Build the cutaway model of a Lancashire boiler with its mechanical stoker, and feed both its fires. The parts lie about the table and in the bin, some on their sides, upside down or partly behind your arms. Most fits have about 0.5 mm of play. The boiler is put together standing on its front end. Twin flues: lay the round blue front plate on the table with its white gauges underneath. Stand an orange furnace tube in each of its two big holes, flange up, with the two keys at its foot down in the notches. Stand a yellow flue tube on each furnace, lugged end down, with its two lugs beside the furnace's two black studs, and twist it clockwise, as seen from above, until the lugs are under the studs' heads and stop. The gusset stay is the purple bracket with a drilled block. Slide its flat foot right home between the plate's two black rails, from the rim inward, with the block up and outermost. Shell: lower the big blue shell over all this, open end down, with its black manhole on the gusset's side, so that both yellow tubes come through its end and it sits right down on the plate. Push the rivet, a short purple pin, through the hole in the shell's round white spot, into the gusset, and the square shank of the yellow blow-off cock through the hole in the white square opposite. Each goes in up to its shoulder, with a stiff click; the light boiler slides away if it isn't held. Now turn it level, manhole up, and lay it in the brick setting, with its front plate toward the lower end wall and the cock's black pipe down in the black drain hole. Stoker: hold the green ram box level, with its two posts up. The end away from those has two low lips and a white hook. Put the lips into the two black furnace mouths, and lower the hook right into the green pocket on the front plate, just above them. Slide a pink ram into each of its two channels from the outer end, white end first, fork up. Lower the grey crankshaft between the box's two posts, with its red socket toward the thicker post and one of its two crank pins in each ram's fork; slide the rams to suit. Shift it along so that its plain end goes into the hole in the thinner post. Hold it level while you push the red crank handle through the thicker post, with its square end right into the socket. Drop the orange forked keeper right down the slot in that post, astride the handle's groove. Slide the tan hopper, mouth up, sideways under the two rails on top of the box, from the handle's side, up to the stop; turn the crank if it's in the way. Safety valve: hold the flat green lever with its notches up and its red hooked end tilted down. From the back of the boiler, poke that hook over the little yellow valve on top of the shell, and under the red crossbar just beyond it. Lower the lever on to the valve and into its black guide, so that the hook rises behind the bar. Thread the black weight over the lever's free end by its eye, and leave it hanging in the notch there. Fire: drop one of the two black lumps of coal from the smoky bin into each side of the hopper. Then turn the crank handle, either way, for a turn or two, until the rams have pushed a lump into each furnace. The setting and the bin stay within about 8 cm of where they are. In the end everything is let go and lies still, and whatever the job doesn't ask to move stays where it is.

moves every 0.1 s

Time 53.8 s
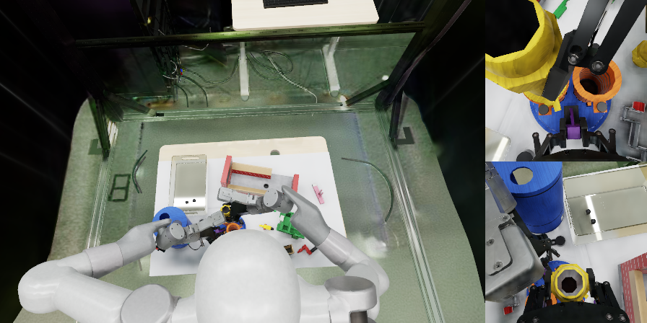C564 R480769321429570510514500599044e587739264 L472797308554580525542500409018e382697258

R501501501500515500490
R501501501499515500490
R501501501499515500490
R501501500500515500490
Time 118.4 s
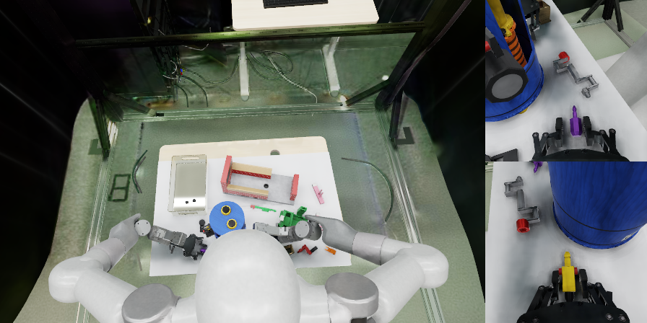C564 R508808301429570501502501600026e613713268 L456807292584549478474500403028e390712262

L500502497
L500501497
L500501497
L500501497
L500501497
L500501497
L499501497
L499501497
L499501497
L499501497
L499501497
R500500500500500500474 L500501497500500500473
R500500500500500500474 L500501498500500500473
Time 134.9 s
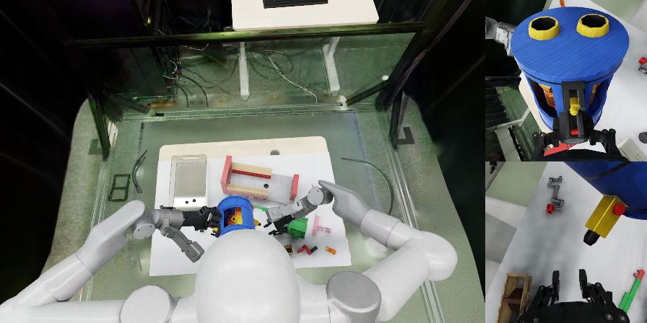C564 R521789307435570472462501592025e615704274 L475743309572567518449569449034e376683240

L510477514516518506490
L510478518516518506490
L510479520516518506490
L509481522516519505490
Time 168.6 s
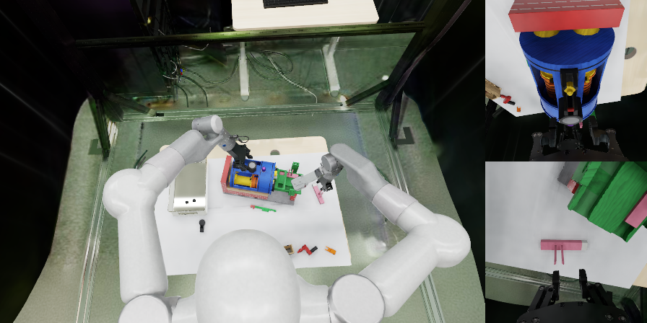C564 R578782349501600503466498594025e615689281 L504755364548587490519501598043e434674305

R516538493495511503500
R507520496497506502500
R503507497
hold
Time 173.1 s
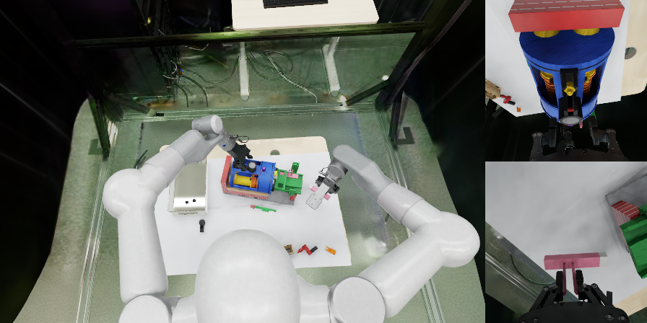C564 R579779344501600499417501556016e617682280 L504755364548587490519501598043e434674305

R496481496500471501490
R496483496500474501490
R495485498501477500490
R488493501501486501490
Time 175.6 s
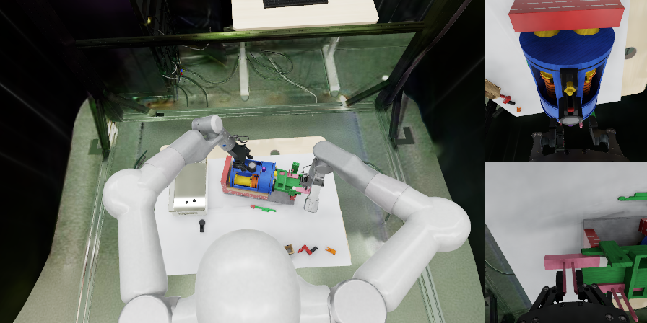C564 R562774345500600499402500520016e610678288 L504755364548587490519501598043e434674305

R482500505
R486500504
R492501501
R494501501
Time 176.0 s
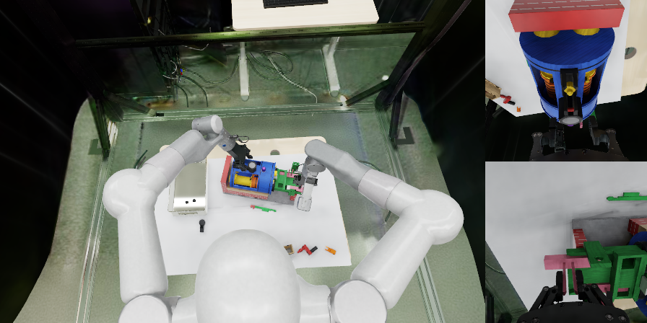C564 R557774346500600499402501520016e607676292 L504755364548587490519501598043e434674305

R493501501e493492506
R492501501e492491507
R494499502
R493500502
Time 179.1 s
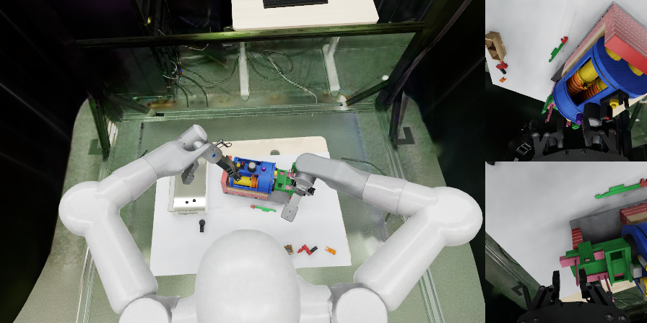C564 R554764335510599510412504548024e609665288 L494749349550587494461528588025e412669296

R533517453507519495500 L506522457485474501500e476518488
R531523451507517495500 L506522458486475501500e480514489
R524532447506516496500 L503522459486475502500
R516537443504515497500 L503522459485475502500
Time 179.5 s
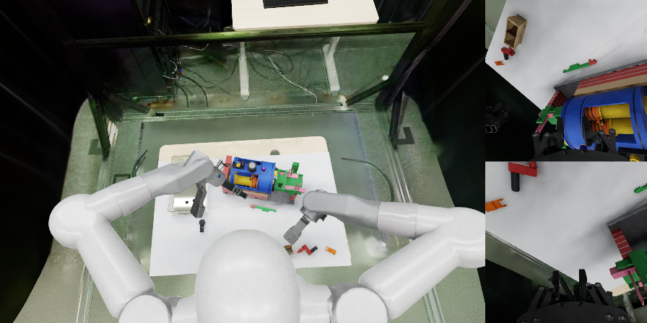C564 R566774317520596518428502569024e617670279 L496757333551586496431543558025e404675291

R510541443503514497500 L500520465486474501500
R507543444503513496500 L496519470486474501500
R500546448502510497500e492543512 L492516475485474501500
R494548452500507498500e489552510 L491514478485475501500
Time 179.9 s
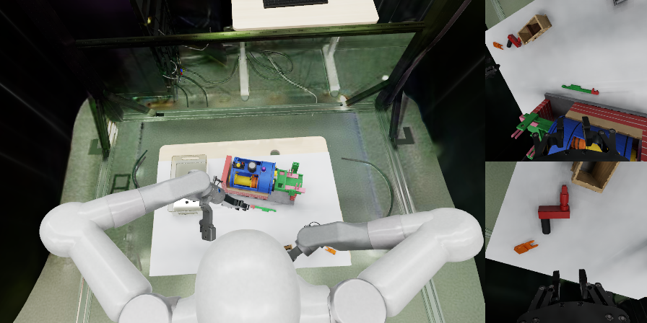C564 R568790299528594521441499581024e615681282 L495764322552586497416551518025e399677287

R492540462499505499500 L488513482485474501500
R492531473499503499500 L487512484485474500500
R495516487 L486511486485474500500
R498506494e503511493 L485511487485474500500
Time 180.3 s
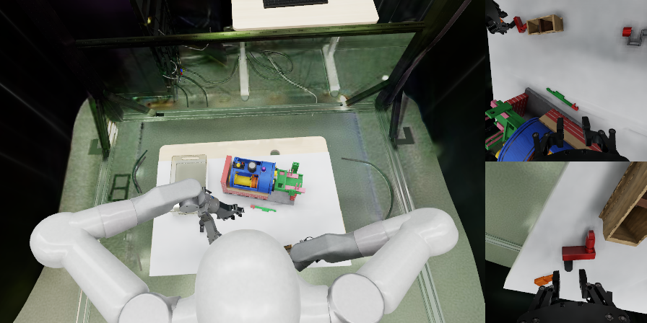C564 R566800290529593520444500583024e612693284 L490768316553585499418551475025e393679281

Re506506490 L485511487485474500500
R501501498 L485511487485474500500
L485510487485474500500e486513480
L485510487485473500500e486513479
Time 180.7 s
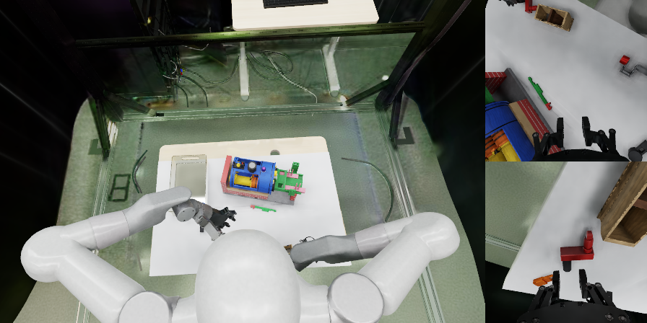C564 R566800290529594520444500583024e613695282 L484773311553585501436541436025e388682274

L487510487485473499500
Re504503494 L487511487485474499500
Re504503493 L486514485485474500500
R501500498 L487516482486474500500
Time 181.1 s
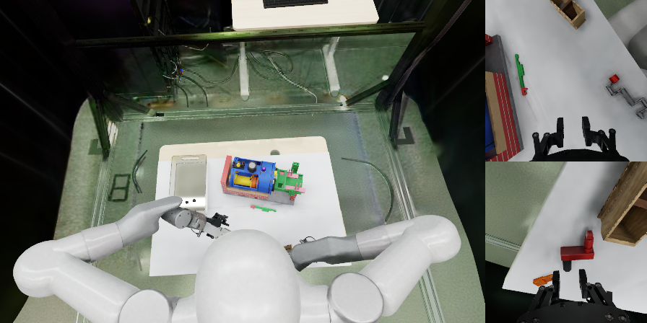C564 R566800290529594519444500583024e613696281 L479778306553585504467525409025e384686267

L488525474486474499500
L488533467485474499500
L490542458486478499500
L494546455488482499500
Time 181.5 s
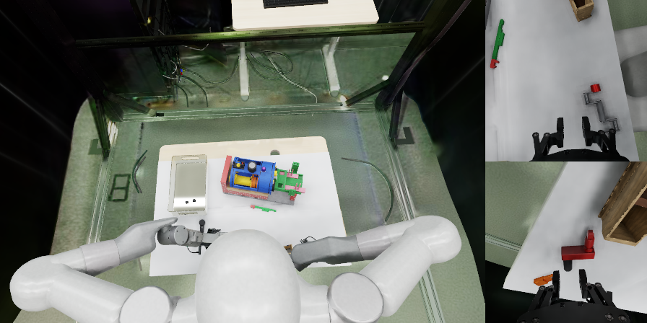C564 R566800290530594519444500583024e614696281 L475791293553585507500508400025e381691259

L496539460490486499500
L496530470493490500500e500516489
L497516484496495500500e499510492
L498506494
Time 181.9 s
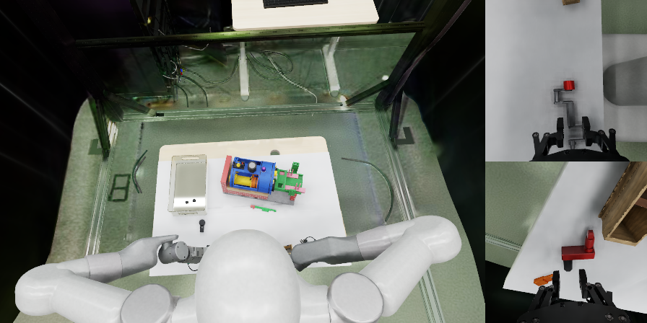C564 R566800290529594519444500583024e614696281 L474801283552585506512500401025e381696256

hold
hold
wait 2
R502507501 L503506500
R504512502 L506511500
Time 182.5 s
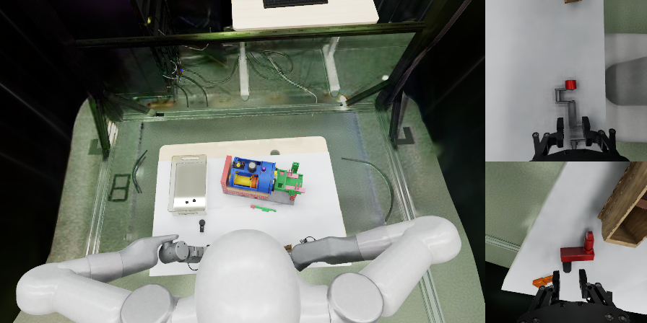C564 R567802291529594520444500583024e614696281 L474802284552585506512499401025e382697257

R505514501 L508512500
R504511501 L506510500
R503509501 L505507500
R502508502 L505506500
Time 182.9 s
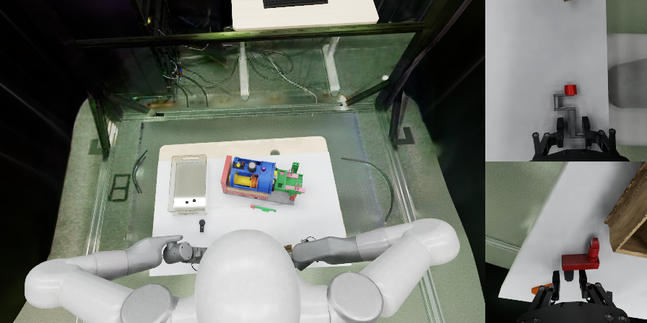C564 R568806291529594519444500583024e614698279 L477806284552585506512499401025e384700259

R502507501 L505506501
R502507501e502506493 L504507501
R501507501e502507493 L504506501
R502505499 L503503500
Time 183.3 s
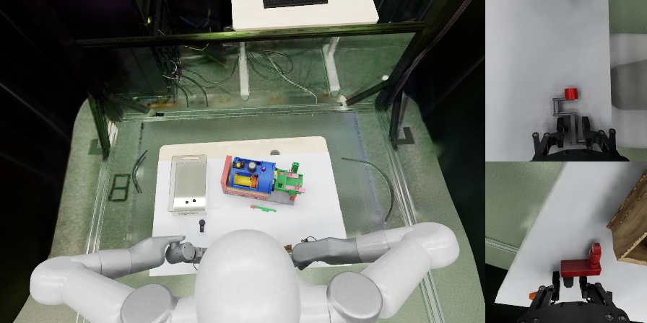C564 R569808292529594519444500583024e614700278 L478808284552585506512499401025e385702261

R501502500 L502501500
hold
hold
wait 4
R500500500500500500475 L500500500500500500476
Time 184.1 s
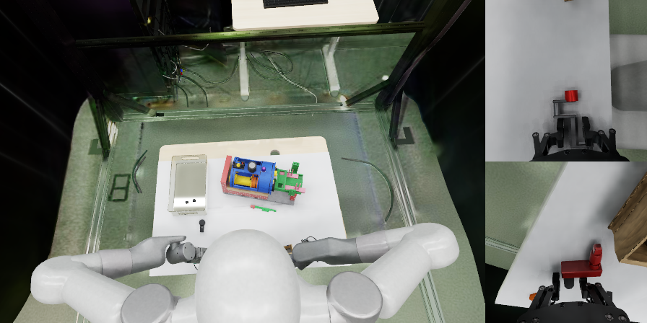C564 R569808292529594519444500583019e614700278 L478808284552585506512500401019e385702261

R500500500500500500475 L500500500500500500476
R500500500500500500486 L500500500500500500487
R500500500500500500489 L500500500500500500490
R500500500500500500489 L500500500500500500490
R500500500500500500489 L500500500500500500490
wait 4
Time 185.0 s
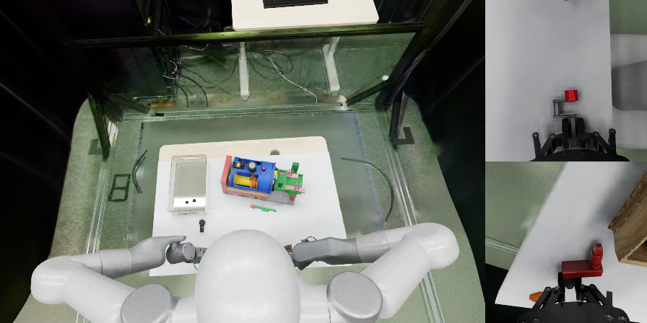C564 R569808292529594519444500583012e615700277 L478809284552585506512500401012e385702261

R500490500 L500490500
R500480500 L500480500
R504477507501499501490 L503472504500499499490
R509479514502499502490 L505470507500498499490
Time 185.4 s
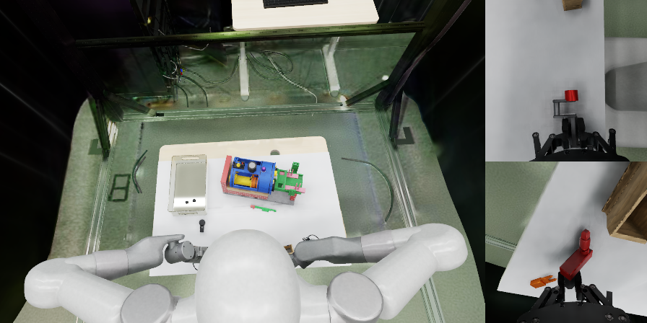C564 R570802293528594520444500583012e617695275 L479801284552585506514498401012e384699260

R520487531503498503490 L513463515499494498490
R528494546504496505490 L520457522498491497490
R532497560506496507490 L526450530499489496490
R528497564507495509490 L528446532498487496490
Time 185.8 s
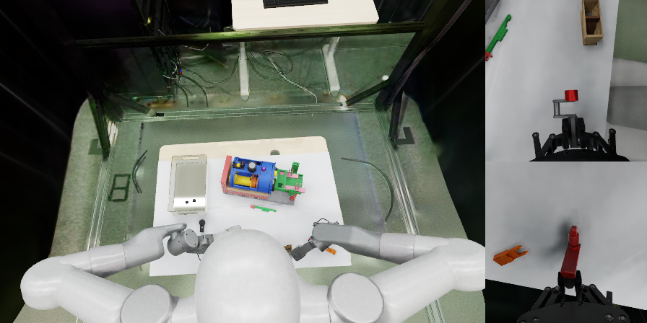C564 R579800311517595526438490578012e624688266 L486785292554584509528492404012e384697261

R516497569510493511490 L530444532498487496490
R507498569511491513490 L530444532498488496490e510508516
R500498569511490514490 L535451536497486496490e517516523
R500497569511491514490 L540459540496483495490
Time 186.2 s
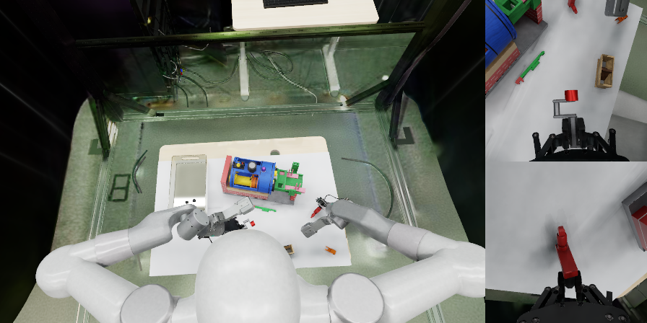C564 R580800339494591540432466566012e624687265 L499765305555582516548484414012e389701269

R499491569510491513490e494510513 L544475543496481494490
R502486568509492512490e492512515 L546488547495479493490
R504482566508493511490 L548496546493478493490
R505479565507493510490 L548497546493478494490
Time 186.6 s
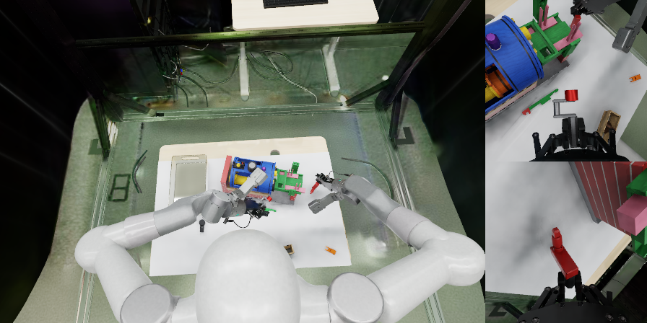C564 R579794365472583548433448552012e620690272 L517760324556579527570473434012e405710283

R499474565509491512490 L548498546493479494490
R493472565511490514490 L548498546494478494490
R478477547512488517490 L548498546494478494490e559519517
R464480532514486520490 L549498545493479493490e562516513
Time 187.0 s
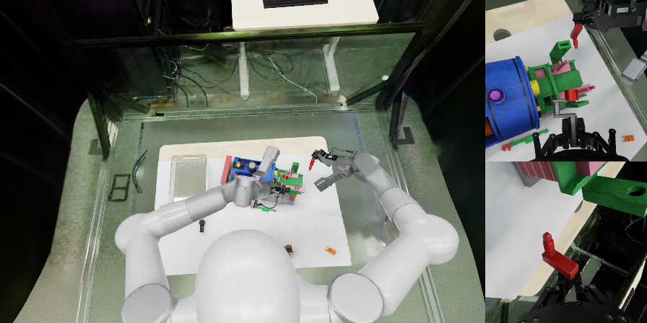C564 R572782387445564553441425530012e611696283 L536760343552577537584462462012e427717292

R460488516513486519490 L544499541493480493490
R461491511512488517490 L539499537494482495490
R472501502507492511490 L524507523496489497490
R483510495503495506490 L511514511498495499490
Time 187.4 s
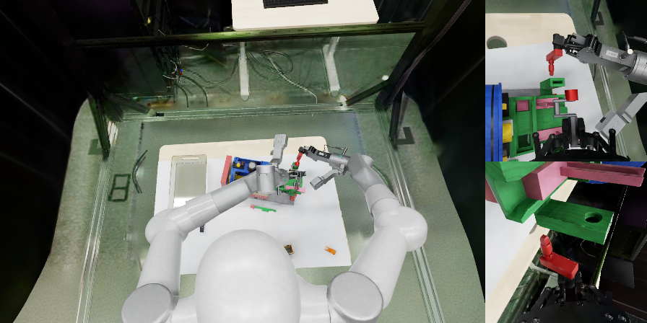C564 R559779390426543552456411511012e601704290 L548762356548577542587454483012e445719295

R494509494 L502511505
R497505497 L502504500
hold
hold
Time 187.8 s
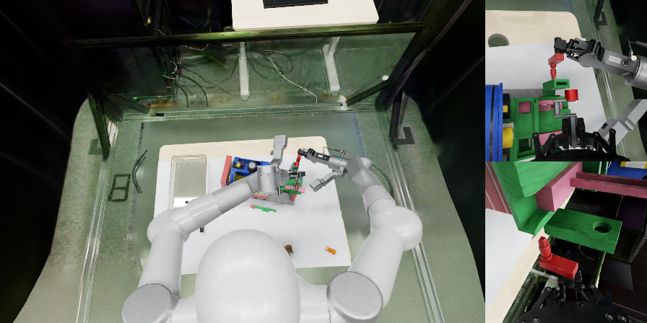C564 R558780389425542551457410510012e600706291 L549764356548577541588454484012e446719294

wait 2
R497493501 L500503501
R496485501 L500508501501500499490
R497479503 L500512500
R498479503 L499513499
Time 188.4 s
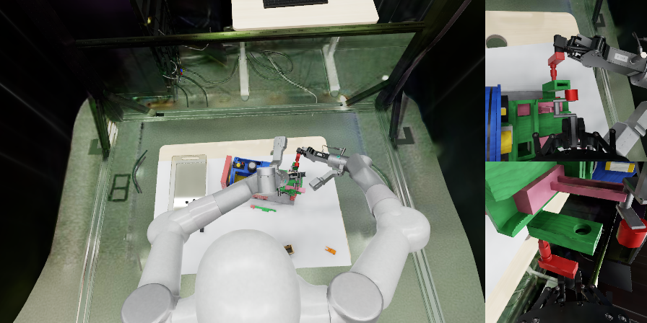C564 R557776389425543550456411510012e603703290 L549766356549576542587454484012e446720294

R497481502 L499511500
R498484502 L499509500
R499487502 L499508500e498496502
R500491502 L500505499e498495503
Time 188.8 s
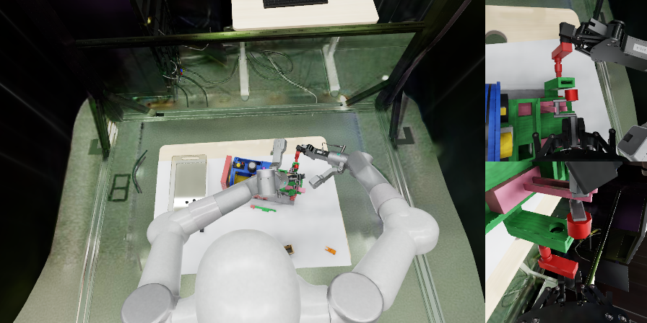C564 R555771389424543550456411510012e606700288 L549770356549576542587453484012e446720294

R500492502 L499501501
R500492502
R500490502
R500490502
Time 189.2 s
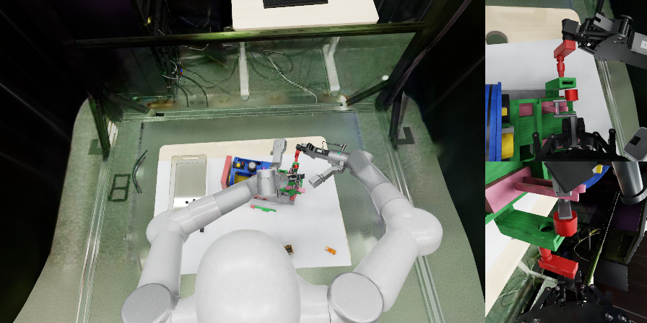C564 R555769389424543550456411510012e607698288 L549770356549577542587454484012e445719294

R500491502
R500494502
R501496502 Le498495503
R501497502 Le498496503
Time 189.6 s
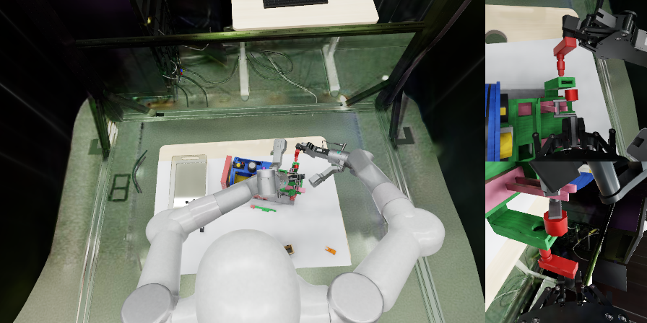C564 R555767389424542550456411510012e608698287 L549770356549577542587453484012e445719295

R501498502 L498500501
R501498502
R501498502
R501498502
R501498502
R501498501
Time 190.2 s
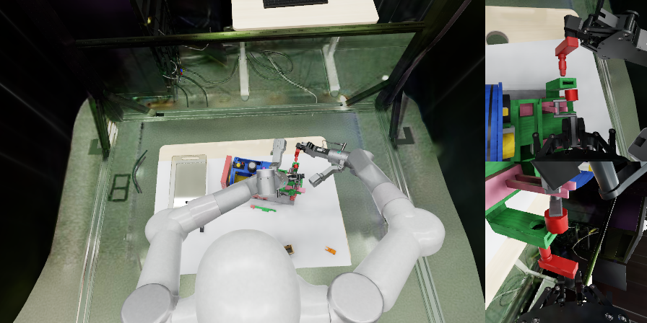C564 R555767389425542550456411510012e608697287 L549770356549577542587454484012e445718295

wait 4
L500501502
L501501503
L501504503
L501505501
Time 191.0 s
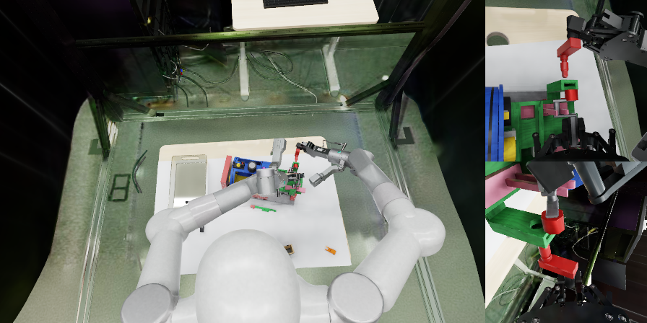C564 R555767389425542550457410510012e608697287 L549771357549576542587454484012e445718295

L500507500
L500508500
L500506500
L501503499
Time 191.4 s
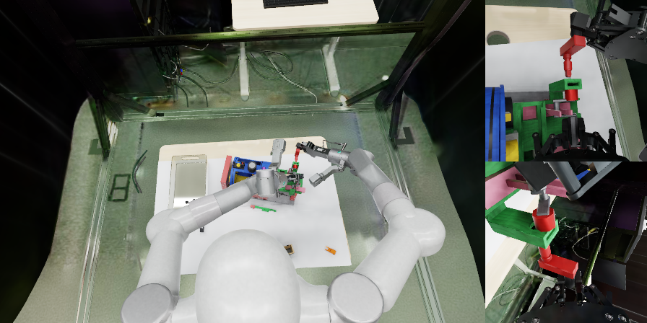C564 R555767389425542550457410510012e608697287 L549773357548577542587454484012e445719295

Le500496503
Le500496503
hold
hold
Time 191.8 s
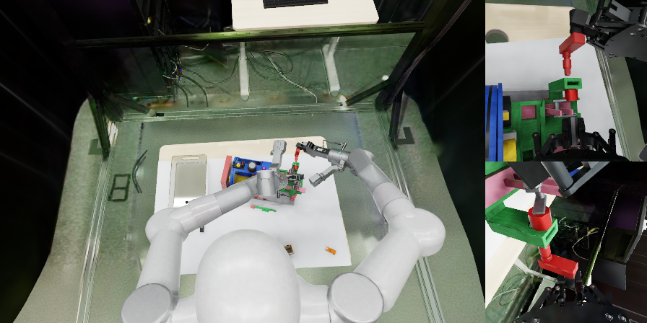C564 R555767389425542550457410510012e608697287 L549773357548577542587454484012e445718295

hold
L500502501
L500504500
L499505498
L499504497
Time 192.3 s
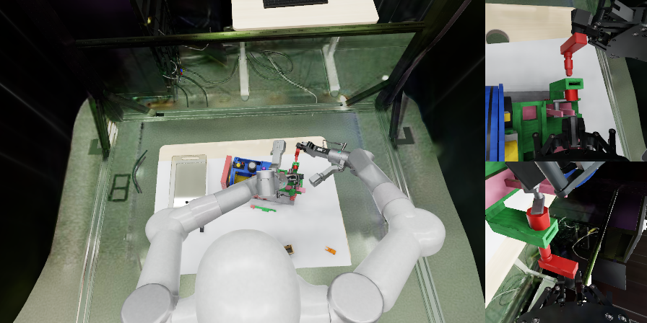C564 R555767389425542550457410510012e608697287 L549774357548576542587454484012e445718295

L499504495
L499502493
L499502495
L500501497
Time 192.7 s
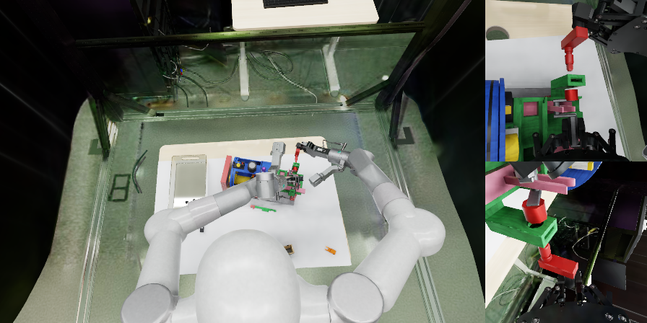C564 R555767389425542550457410510012e608697287 L549774356549576542587454484012e444719295

hold
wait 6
L500500498
L499500496500502500490
L500500497
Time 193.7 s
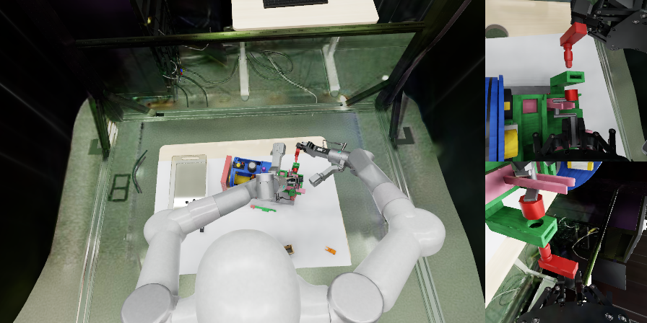C564 R555767389425542550457410510012e608697287 L549775354549577542587454483012e444719294

hold
hold
hold
R501501499501501500490 L501500500499501501490
R502501497501502500490
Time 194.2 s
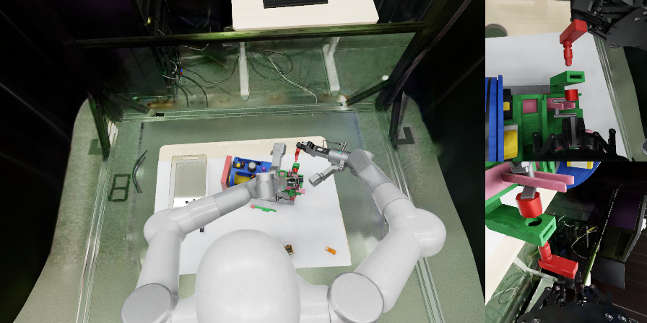C564 R555766389425542552457410509012e608697287 L549775354549577541587454482012e444719294

R502502494
R501502493
R500502492
R499502491
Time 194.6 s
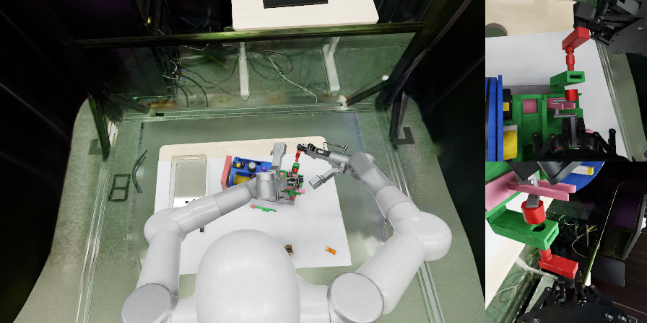C564 R556766387426541552457410509012e611696284 L549775354549577541587454482012e444718295

R498502490
R498502490
R500502490 Le499494503
R502503491 Le499494504
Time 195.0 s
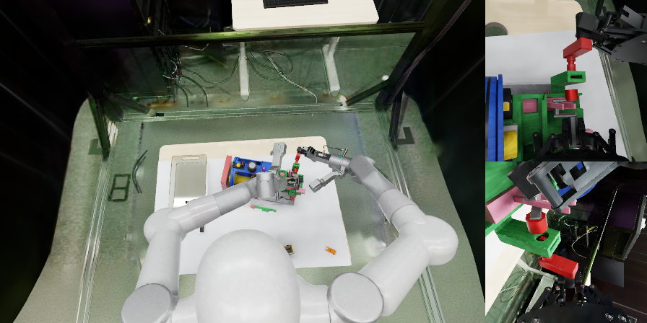C564 R555766384426541553457410509012e613696282 L549775354549578540587454483012e444718295

R506505492
R509506494
R507505496
R506506497
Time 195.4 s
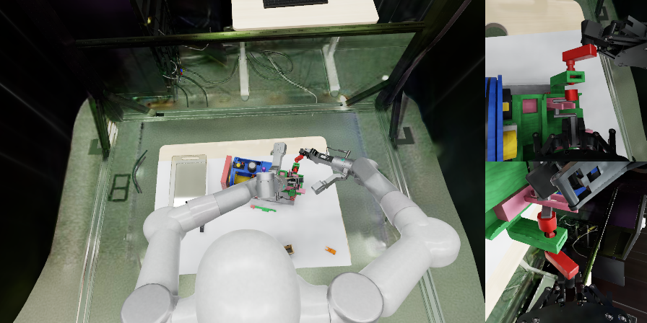C564 R558767382426541553457410509012e614696281 L549775354549577540587455482012e444717296

R506506497
R506507497
R503507497
R503508497
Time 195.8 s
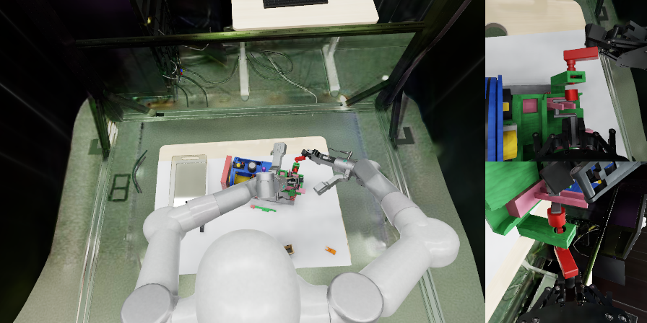C564 R560769382426541553457410509012e613696281 L549775354549577540587454482012e444717296

R504509497
R502507497
R500505498
R499503498
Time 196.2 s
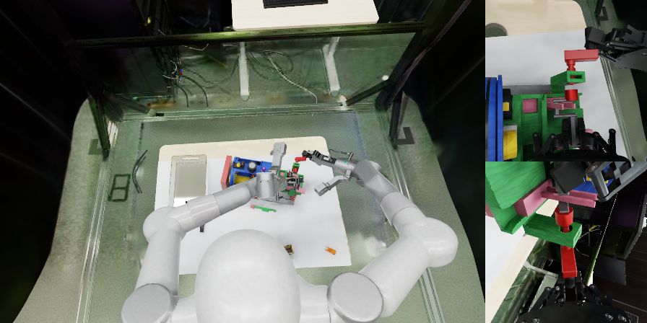C564 R561770382426541553457410509012e613697281 L549775354549577540587454482012e444717296

R499503498
R500503498
R500503498
R500503498
R499503498
R499503498
R499502498
R499502498
R499502499
R500502499
R500502499
R500502499
R500502499
R499502499
R499502499
R499502499
R499502496
R499502494
R499502493
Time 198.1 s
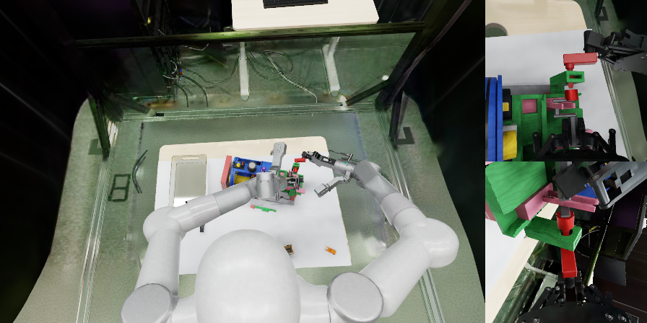C564 R561771381425541552457410509012e614697280 L549775354549577540587454482012e444717296

R499502494
R499502494
R499502494
R499502495
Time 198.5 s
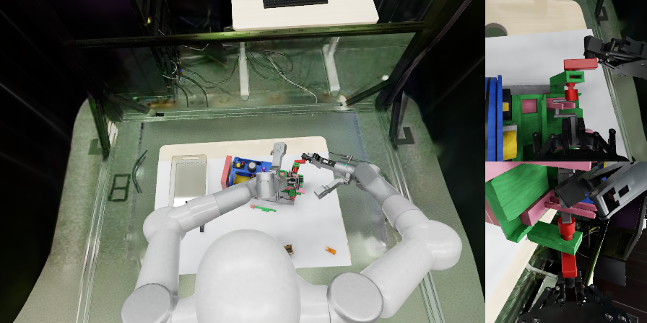C564 R560771379426541552457410509012e615696279 L549775354549577540587454482012e444717296

R500501497
hold
hold
hold
L500500501500501500514
